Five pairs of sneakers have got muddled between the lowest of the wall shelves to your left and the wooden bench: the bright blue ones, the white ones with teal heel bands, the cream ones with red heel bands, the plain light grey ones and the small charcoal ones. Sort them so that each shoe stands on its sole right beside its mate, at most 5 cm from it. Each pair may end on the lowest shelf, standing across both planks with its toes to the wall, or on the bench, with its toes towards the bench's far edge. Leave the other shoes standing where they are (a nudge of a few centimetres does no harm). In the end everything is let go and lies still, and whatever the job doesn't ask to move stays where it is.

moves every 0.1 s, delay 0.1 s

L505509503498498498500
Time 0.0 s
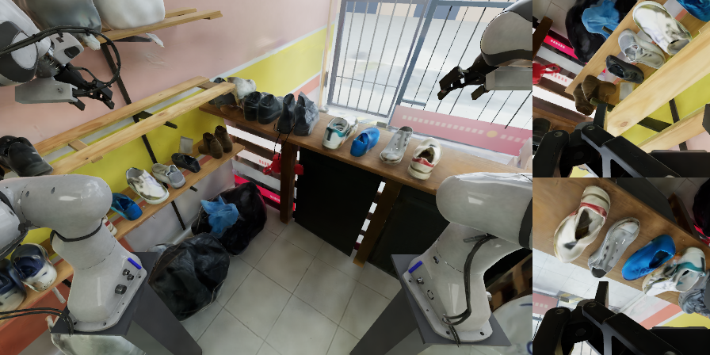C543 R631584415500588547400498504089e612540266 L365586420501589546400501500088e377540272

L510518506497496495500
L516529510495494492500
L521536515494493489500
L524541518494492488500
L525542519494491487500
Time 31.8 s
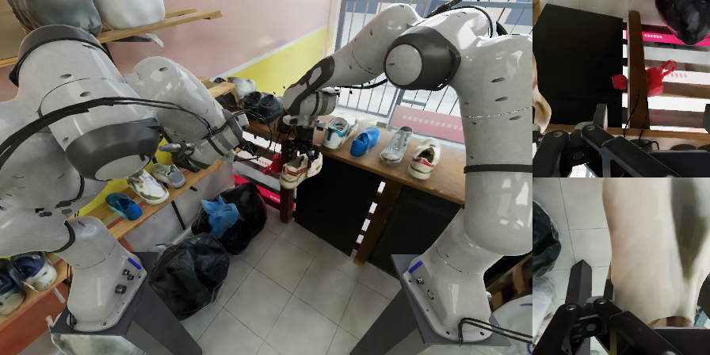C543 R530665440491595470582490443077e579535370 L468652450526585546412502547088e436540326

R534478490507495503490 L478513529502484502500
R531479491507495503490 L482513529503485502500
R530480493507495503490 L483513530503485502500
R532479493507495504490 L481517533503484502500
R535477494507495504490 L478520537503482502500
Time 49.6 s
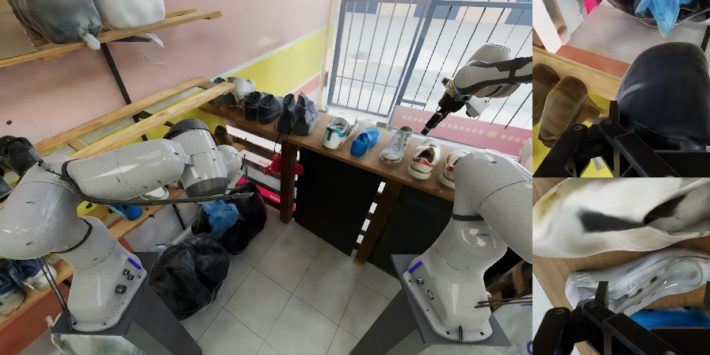C543 R661647469482598513421494439089e676545347 L423711482471570566442541430068e452595363

R495502508499528496500e476478512 L492465472499492502490
R496501508499528496500e475479512 L492464471499492502490
R496500509500528496500 L492463470499491501490
R497501509500528496500 L492463469499491501490
R497501509500527495500 L491463468498491501490
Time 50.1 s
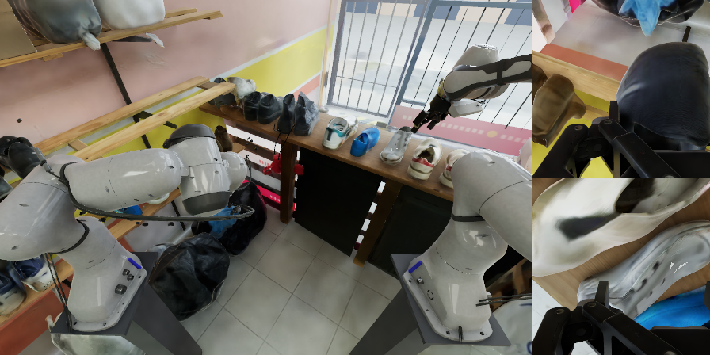C543 R656648472487598516405492469089e670541351 L425708473465572559446536424068e456592351

R498501508500527495500 L491463467497490501490
R498499509500526495500 L491462466497490500490
R498498508501526496500 L491462464496489499490
R499498508501525496500 L490463461495489498490
R499498508501525496500 L490464459495489498490
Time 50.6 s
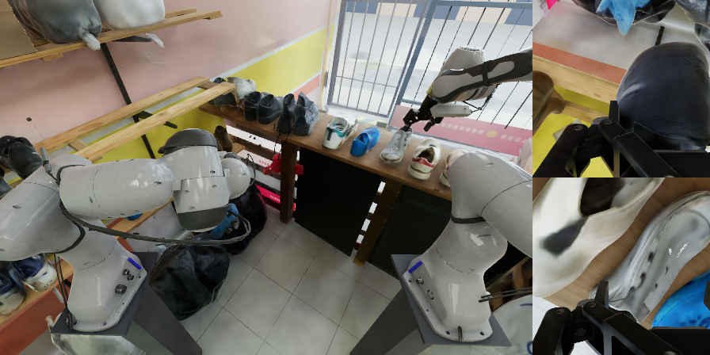C543 R652650474493598517400493499089e664538356 L426703462458576550453529417068e457588339

R499498508501525496500 L488465455494489497490
R498497508501525496500 L487466453493489496490
R498496509501524497500 L485469449491488495490
R499495509501524497500e477489510 L483470447490488494490
R500494509502522497500 L479474445489489492490
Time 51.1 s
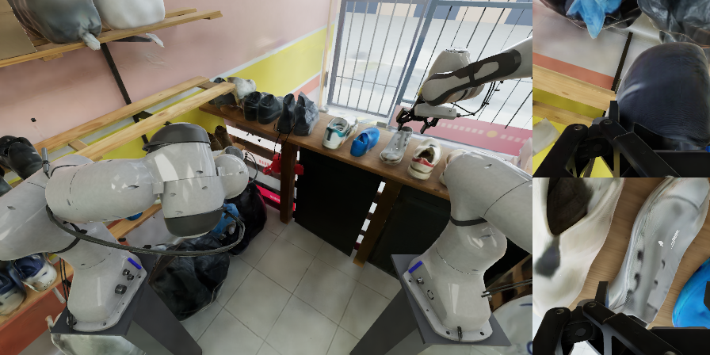C543 R648652476499599515404495528089e659535360 L426698447455582536464520409068e456577331

R501494510502521497500 L476477443489489490490
R503494511502520497500 L474480442489490489490
R504495512502518497500 L471485442488491487490e470428512
R504495512502517497500 L470490442488492485490e466428520
R504496512502516497500 L469494442488493484490
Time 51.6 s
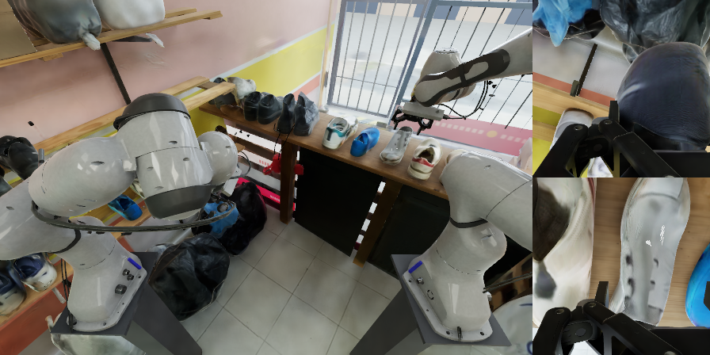C543 R645652477503599514413495549089e655534363 L420695430460589520476511403068e451562332

R505499512502513497500 L467497447489494483490
R507502511502510497500 L465498451490496483490
R509505511502507497500 L461498455492497484490
R510507511503505497500 L458497458493498486490
R510504512503503497500 L454496462495499489490
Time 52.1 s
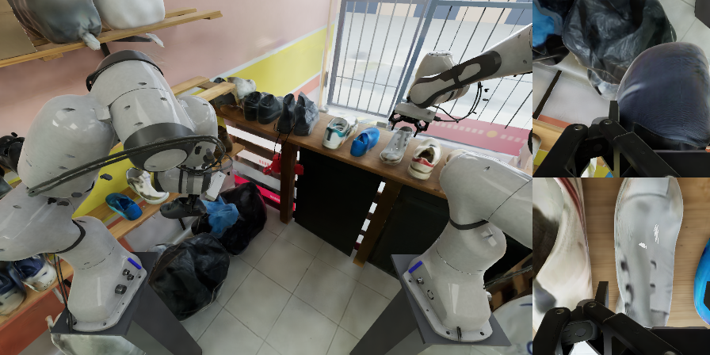C543 R644655478505599513419496558089e653535366 L409700415475597505483500401068e442548346

R508502512503502498500 L451494466496501491490e454465547
R507499512503501498500 L449494468498502493490e457472544
R507498513504501498500 L446493471499503495490
R507498513504501498500 L444492473499504498490
R507498513503501498500 L443491475500505500490
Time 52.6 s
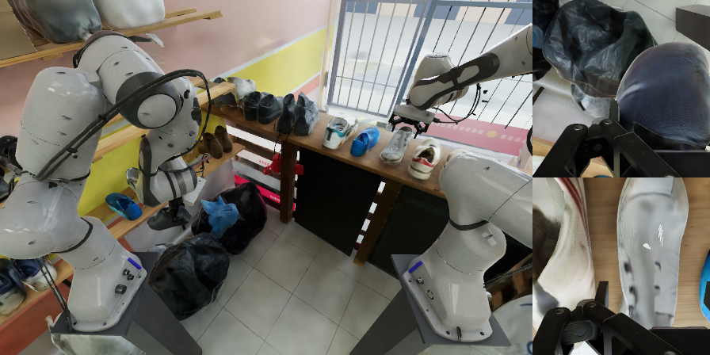C543 R645656478506599514419497559089e653535367 L394702407486599500482497402068e432542362

R505498510 L441491476501506502490
R503499507 L440491477501507504490
R501499504 L440492478501507505490
L438494480501507506490
L435494482502507507490e511516506
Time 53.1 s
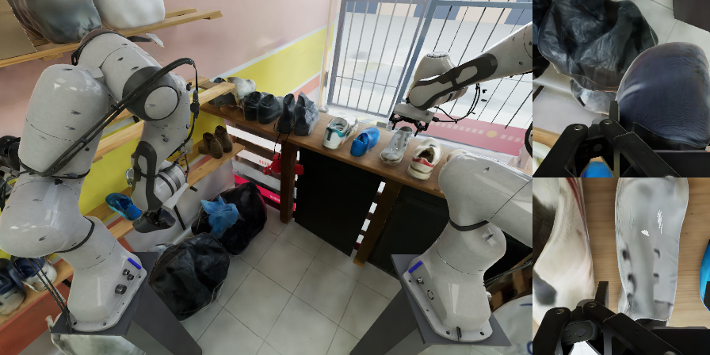C543 R646656481508599515419497559089e652535368 L379702403486599502474498403068e430544368

L439494484502507508490e512517505
L438493485502507509490
L437492486503508509490
L443491487503507508490
L441490487504507509490
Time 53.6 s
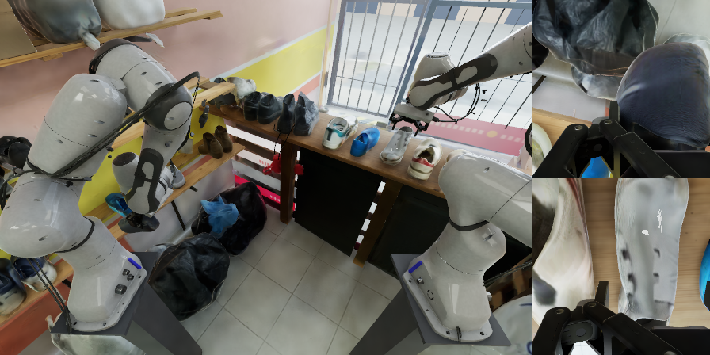C543 R646656481508599515419497559089e652536368 L362703402482598506466499406068e434552372

L440489488504508510490
L448488489504507510490
L444487489505507511490
L442486490505508511490
L451485490505506510490e513526500
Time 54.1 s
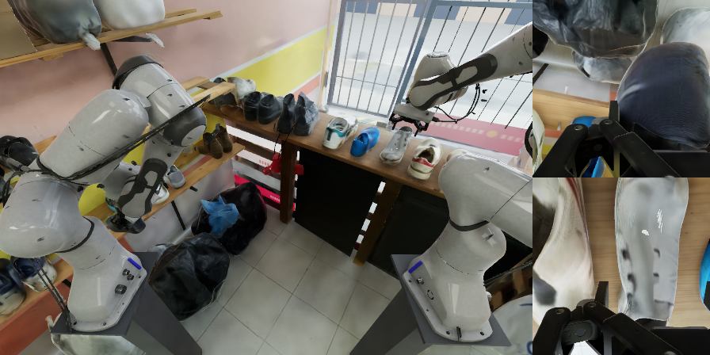C543 R646656481508599515419497559089e652536368 L348704401478597512458501409068e439562374

L447484491505507510490e511529503
L446484492506507510490
L454484492505505508490
L452484491505505509490
L454483492505504508490
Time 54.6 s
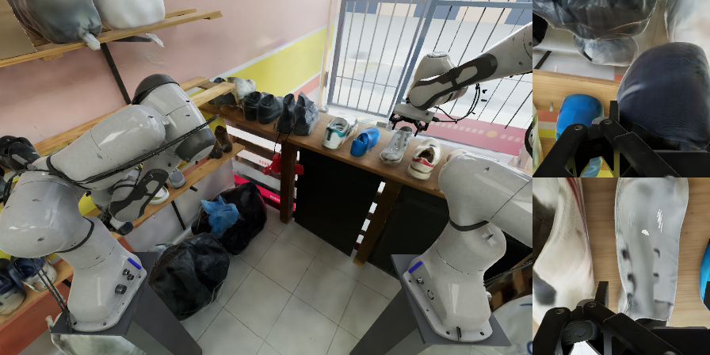C543 R646656481508599515419497559089e652536368 L335705401474595517451502413068e441574377

L455482493505504508490e499520510
L462482493505503507490
L465482494505503507490
L469482495505503507490
L471481496504502507490
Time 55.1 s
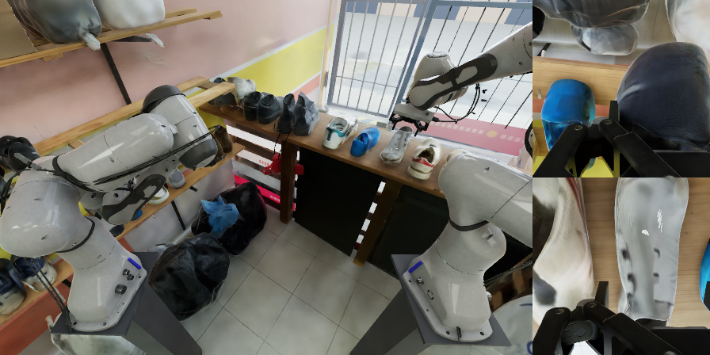C543 R646656481508599515419497559089e652536368 L327705400473594521447504415068e441581381

L472481496504502507490e497504504
L473481497504502507490
L474481497505502506490
L474481497505501506490
L475481497504501506490
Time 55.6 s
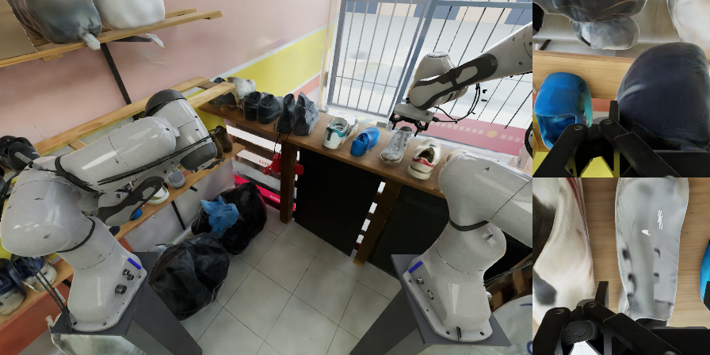C543 R646656481508599515420497559089e652536368 L323705400472593523445504417068e440584383

L478481497504501506490
L481481498504500506490
L483481498504500506490
L484480497503500506490
L485480497503500506490
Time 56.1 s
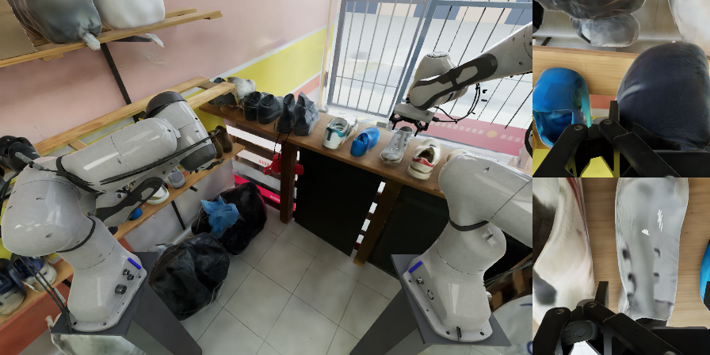C543 R646656481507599515420497559089e652536368 L321706400472593524444504417068e439586384

L485480496503500506490
L487482495503500505490
L492486494501499504490
L497492495
L502496498
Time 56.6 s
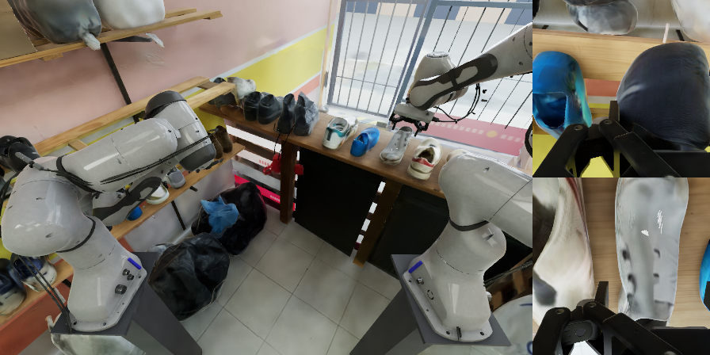C543 R646656481507599515419497559089e652536367 L316701399467591526444503417068e439586384

L504499501
L505500501
L504500500
L503501500
L502501499
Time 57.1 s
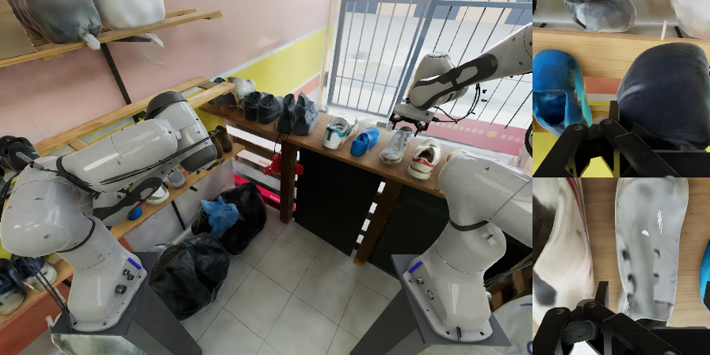C543 R646656481507599515419497559089e652536367 L317700400466590526443503418068e440585383

hold
hold
hold
hold
hold
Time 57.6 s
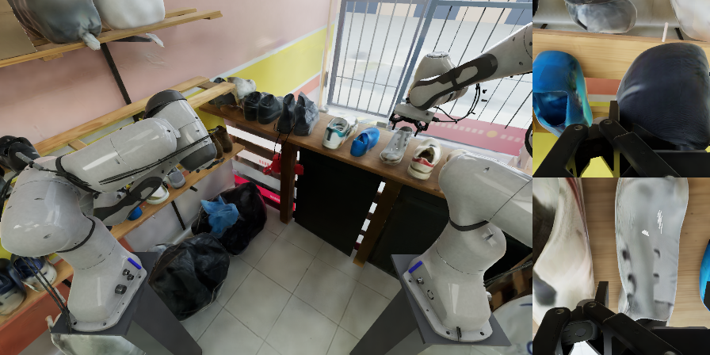C543 R646656481507599515419497559089e652536367 L318700399467591526444503417068e439585384

L491501500501501500490
L483502500502502501490
L476502501503504502490
L470503502503506503490
L468504504503507503490
L469505506503507503490e482526522
L475506508502506503490e483519519
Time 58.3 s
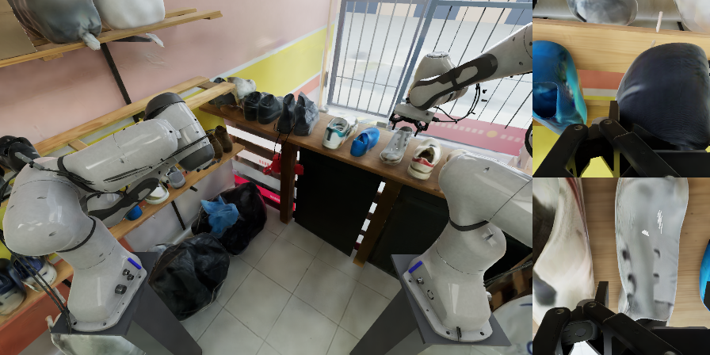C543 R646656481507599515419497559089e652536367 L311701398466589530442506418068e436588388

L481509510501505502490
L486510512501504501490
L489511513501504501490
L491510511500504501490e489509510
L491511509500504501490e489509510
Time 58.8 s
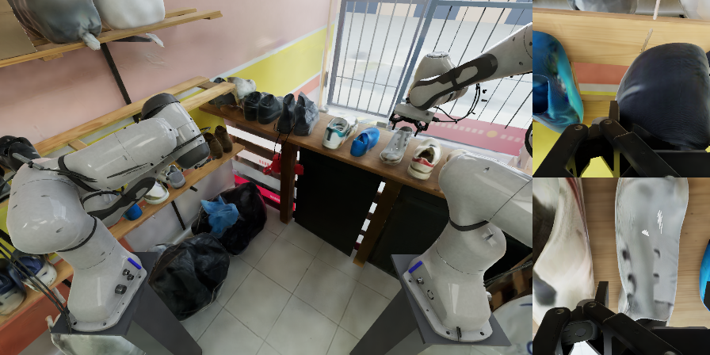C543 R646656481507599515419497559089e652536367 L307703400466589532442506419068e431590393

L491512507500504501490
L491513506500503501490
L492513505499503501490
L494511504499503501490e491508507
L494509503499503502490e494508506
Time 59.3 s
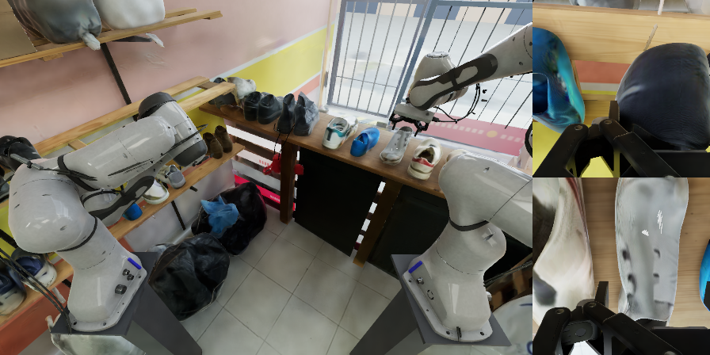C543 R646656481507599515419497559089e652536367 L306705402466588532441507419068e429591395

L495508502499503502490
L496507502499503502490
L497507502499503501490
L496506501
L496504500
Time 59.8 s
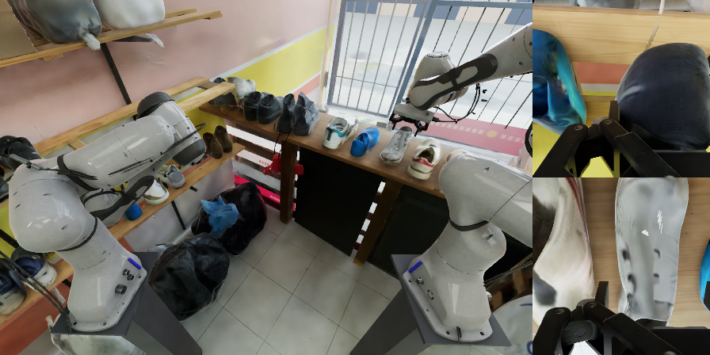C543 R646656481507599515419497559089e652536367 L306706402466588533439506421068e428591396

L496503500
L498501500
hold
hold
hold
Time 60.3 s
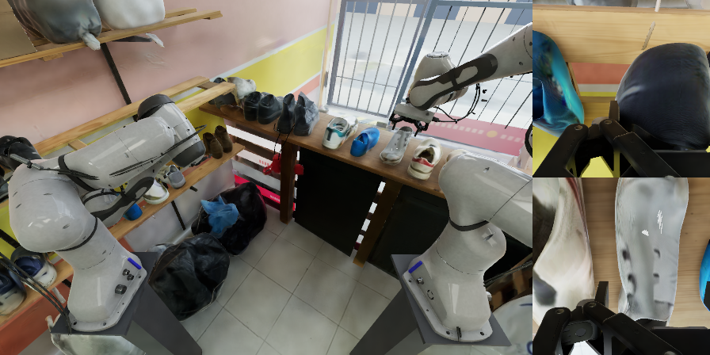C543 R646656481507599515419497559089e652536368 L304707402466588532439505421068e427593397

L502499500
L502499500
L502499500
L502499500
L502499500
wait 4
R500509503
R501517506501501500500
R501528508 L495506507
R501537511 L489513514501501500490
R500543513 L482522523502501500490e473513520
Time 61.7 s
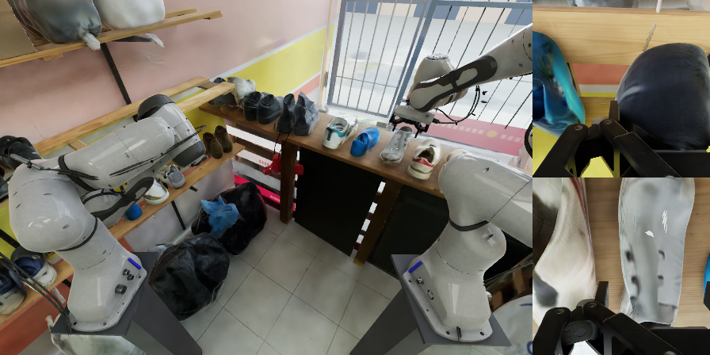C543 R647660480508599515419498559089e653537369 L305707403467588533438506422068e426593398

R499544515 L474530528503501500490e461516526
R499533515 L475527521
R499530516 L475530517501501500490
R500526515 L478530514
R501523515 L484528512e466507518
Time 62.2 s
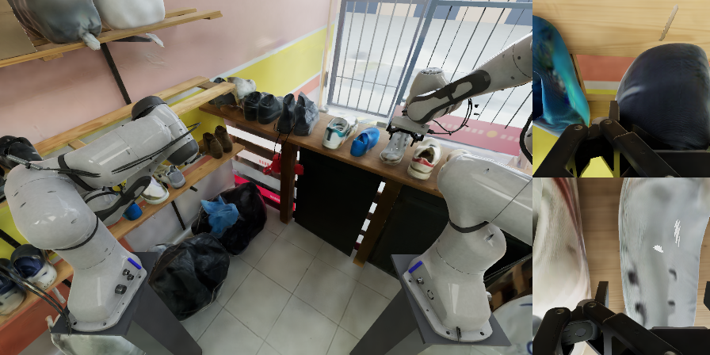C543 R647670481507599515419497558089e656543374 L299715410468587537438510422067e418596403

R500522514 L489529508e468505516
R500521513 L491527505
R500519512e506518512 L492523503
R500517512e506517511 L493519503e475498511
R500513511 L494517501e477496510
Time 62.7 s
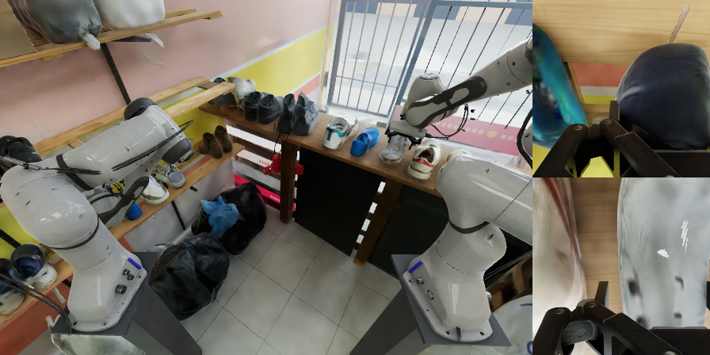C543 R648675483507599515419497558089e657546376 L298722412469588537437511423067e411598406

R500511510 L494516501
R500510509 L495515501
R500509508 L496514501
R500509508 L496513501e478493509
R500509508 L496512501e478493509
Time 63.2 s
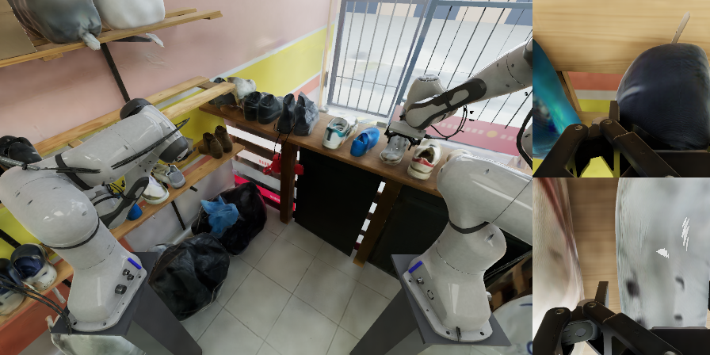C543 R648676483507599515419497559089e658548377 L297725412468587537437510423067e408599408

R500508507 L496511502
R500506505500501500461 L496509502500499500521
R499503503500500500461 L496507503500499500521
R500500501500500500465 L495507503500499500521
R502501499500500500473 L496506503499500501514
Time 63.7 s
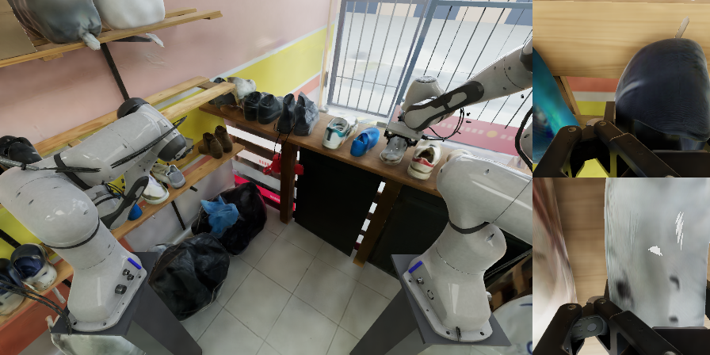C543 R647677485507598516420496560075e658550378 L297727411468587537437510423084e406598409

R502502500500500500475 L498505502
R502502500500500500475 L501503502
R502502500500500500475 L502501501
R502502500 L503500500
R502502500 L502499499
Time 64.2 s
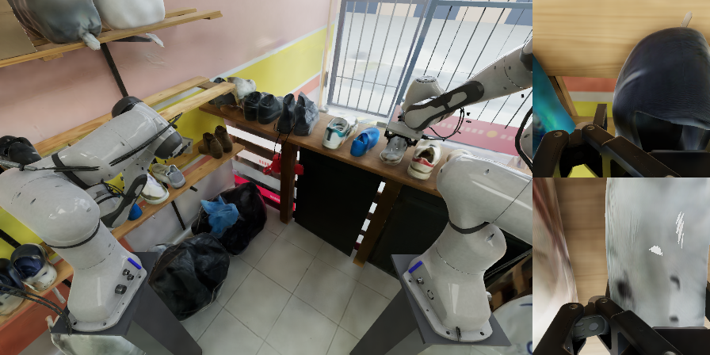C543 R647677485507598516420496560075e658550378 L296728412468587537437509423088e403597410

R502502500 L502500498
R502502500 L501499498
R502502500 L500499498
R502502500 L500499498
R502502500 L500499498
R502502500 L500499498
R502502500
R502502500
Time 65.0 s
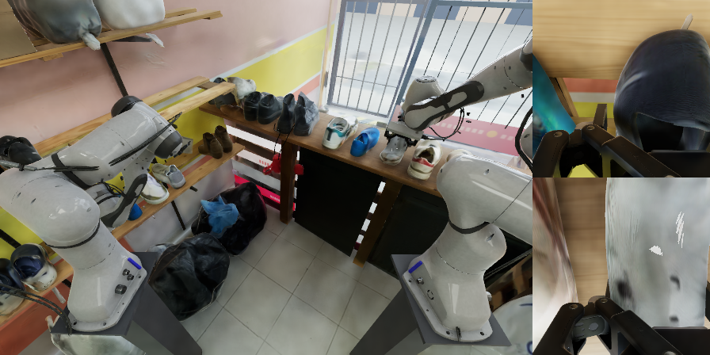C543 R647677485507598516420496560075e658550378 L296728412468587537437509423088e403597410

R502502500
R502502500
R502502500
R502502500
R502502500
R502502500
R502502500
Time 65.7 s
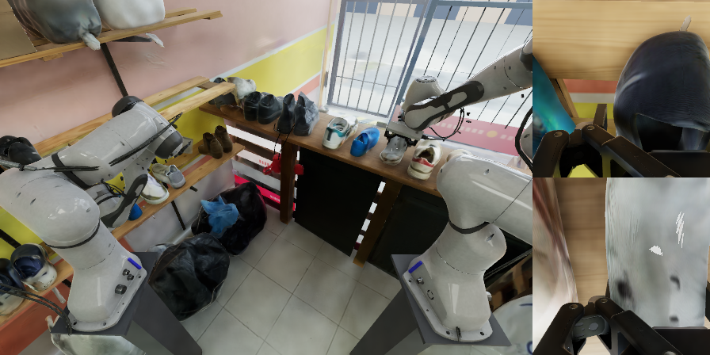C543 R647677485507598516420496560075e658549378 L297728412468587536436508423088e404596410

R502502500
R502495500 L501495498
R502488500 L503489496
R502480500 L505483494
R502473500 L508479494e504476498
R498468497500497500490 L511476494e504471498
R494464492499495500490 L513474494
R490464487499491499490 L513473493
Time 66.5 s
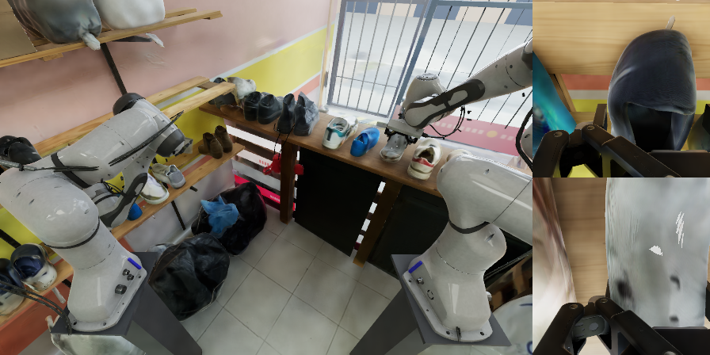C543 R647674488507598518419494559075e658548377 L297723409466587536437507423088e406593409

R488465482498489499490 L513473493
R485467477498487498490 L514474492
R484469475497487498490 L514475492
R484471473498486498490 L516476494500502497500
R484472473498485498490 L518476496500502498500
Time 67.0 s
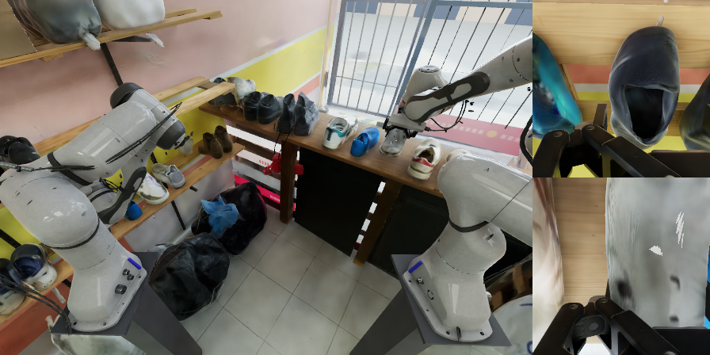C543 R641666487504598520412494548075e658545373 L300714405466587536437507423088e409585407

R485474473498485498490 L521478500500504498500
R485475473498485498490 L524480502500505498500
R484476474498485498490 L527481504500506498500
R484477474498485498490e495479476 L527482505500506499500
R484478474498485499490e496479476 L528483506499506499500
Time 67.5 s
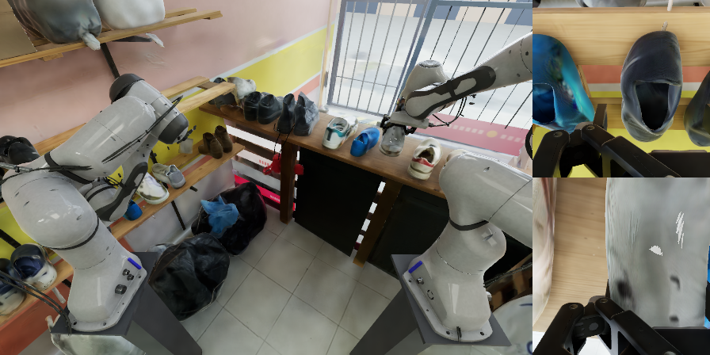C543 R635660483501598521406494533075e658541369 L307708405468587538434508425088e415578403

R485479474498484498490 L528483506499506500500
R486480473498484498490 L527483506499506500500
R486481473498484498490 L527482506499506500500
R485481473498485498490 L528482507499506501500
R486482473498485497490 L529481507499507501500
